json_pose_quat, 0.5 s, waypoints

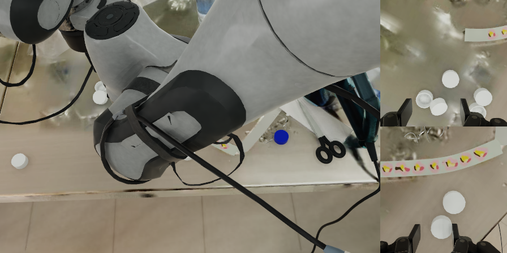R 294 117 25, -4 -2 -100, -80 -60 4, 45. L 455 229 73, 0 1 -100, -90 -43 0, 65. Camera -17 8 700, 47 7 -88, -3 -99 -10
{"right": {"position": [0.294, 0.117, 0.025], "rotation": [0.017, 0.894, -0.447, -0.013], "gripper": 0.045}, "left": {"position": [0.455, 0.229, 0.073], "rotation": [0.001, -0.844, 0.536, 0.003], "gripper": 0.065}}

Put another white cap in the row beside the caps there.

{"right": {"position": [0.297, 0.067, 0.078], "rotation": [0.003, 0.898, -0.440, -0.001], "gripper": 0.046}, "left": {"position": [0.425, 0.221, 0.077], "gripper": 0.066}}
